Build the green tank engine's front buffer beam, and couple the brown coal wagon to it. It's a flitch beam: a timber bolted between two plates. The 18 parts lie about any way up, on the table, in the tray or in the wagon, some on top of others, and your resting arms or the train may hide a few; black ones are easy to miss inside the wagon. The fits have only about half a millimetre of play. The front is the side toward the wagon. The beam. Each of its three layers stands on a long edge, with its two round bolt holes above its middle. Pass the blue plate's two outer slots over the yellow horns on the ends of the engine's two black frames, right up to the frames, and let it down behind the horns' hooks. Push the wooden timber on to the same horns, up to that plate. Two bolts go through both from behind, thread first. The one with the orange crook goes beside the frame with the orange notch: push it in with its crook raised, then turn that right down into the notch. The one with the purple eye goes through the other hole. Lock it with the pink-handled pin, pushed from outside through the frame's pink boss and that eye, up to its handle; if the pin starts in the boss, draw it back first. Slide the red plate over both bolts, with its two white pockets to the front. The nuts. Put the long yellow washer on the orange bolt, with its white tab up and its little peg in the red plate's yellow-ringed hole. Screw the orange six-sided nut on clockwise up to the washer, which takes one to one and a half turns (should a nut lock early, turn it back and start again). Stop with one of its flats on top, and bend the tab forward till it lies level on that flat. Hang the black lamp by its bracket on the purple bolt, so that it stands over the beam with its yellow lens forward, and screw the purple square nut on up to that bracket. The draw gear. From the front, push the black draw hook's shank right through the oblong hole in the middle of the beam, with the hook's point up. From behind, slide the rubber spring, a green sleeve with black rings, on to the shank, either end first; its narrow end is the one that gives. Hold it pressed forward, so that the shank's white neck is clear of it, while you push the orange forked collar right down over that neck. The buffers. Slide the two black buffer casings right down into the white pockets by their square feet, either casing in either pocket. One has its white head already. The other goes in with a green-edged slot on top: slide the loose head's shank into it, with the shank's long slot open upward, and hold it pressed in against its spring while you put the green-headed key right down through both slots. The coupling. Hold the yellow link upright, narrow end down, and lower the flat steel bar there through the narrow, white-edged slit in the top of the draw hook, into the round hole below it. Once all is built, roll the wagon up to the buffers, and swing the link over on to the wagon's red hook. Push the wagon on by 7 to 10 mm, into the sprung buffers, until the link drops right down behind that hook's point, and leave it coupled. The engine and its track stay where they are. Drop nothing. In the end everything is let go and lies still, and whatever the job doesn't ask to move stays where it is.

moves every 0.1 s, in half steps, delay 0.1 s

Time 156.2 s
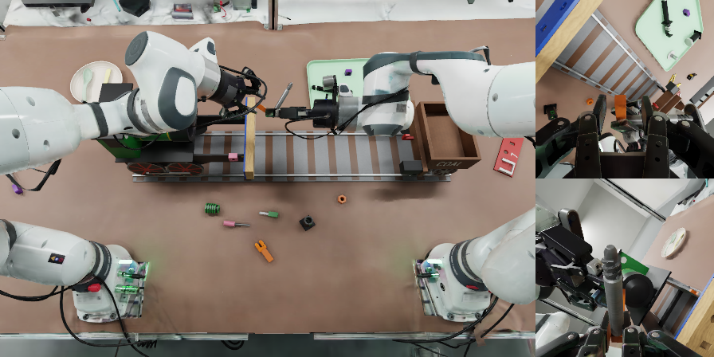C569 R498687371401512509516583554012e618595301 L494686377558579519552446567038e387591282

L498500498500500500478
R498500496 L500496500500500500488
R498500496 L500496500500500500489
R498500496 L500496500500500500489
R498500496 L500496500
R498500496 L500496500
R498500496 L500496500
R498500496 L500496500
R498500496 L500496500
R498500496 L500496500
R498500496 L500494500
R498500496 L500494500
R498500496 L500494500
R498500496 L500494500
R498500496 L502494500
R498500496 L502494500
R500500496500500502528 L500494500
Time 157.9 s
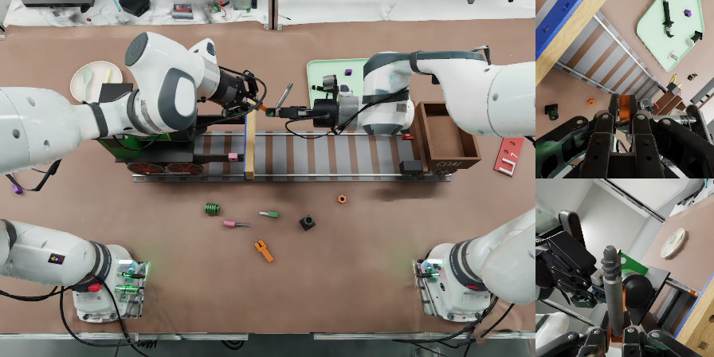C569 R498687372401513510516583554012e618595301 L493687377558579519552447567012e387591282

R500500496500500502528 L502494500
R500500496500500502528 L502494500
R502502500500502500520 L500496500
R508502508500504500508
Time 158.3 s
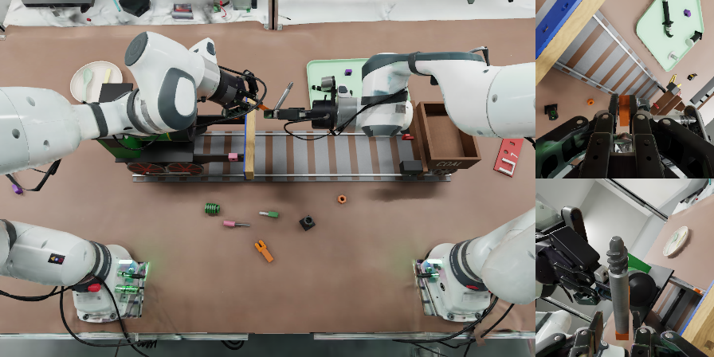C569 R497687370401512508515583554036e618595300 L493686377558579519552447567012e387591282

R512502514
R512502514
R512502514
R512502514
R512502514
R512502514
R510502512
R534500506
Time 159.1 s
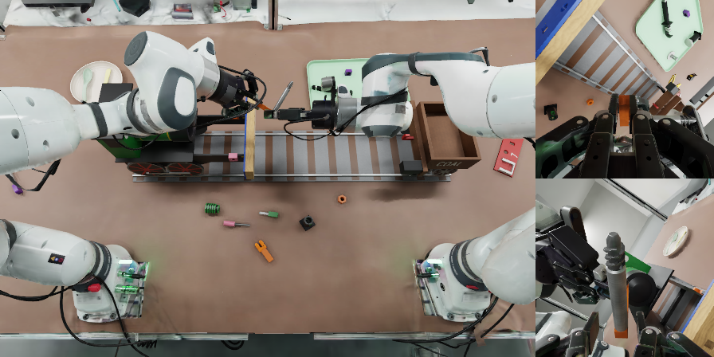C569 R497687370401512509515583554040e617595300 L493686377558579519552446567012e387591281

R554496500
R576490495
R590480487
R600472477508496500500
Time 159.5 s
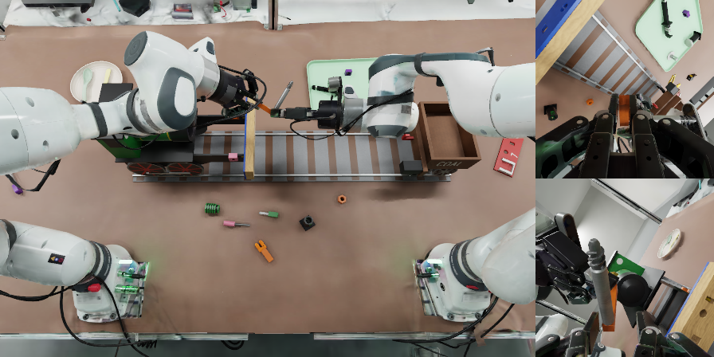C569 R503689372401513511517583552040e619594300 L493686377558579519551446567012e387591281

R604470469510496498500
R602468447528496490460
R599468429548496482460
R573480425566494473460
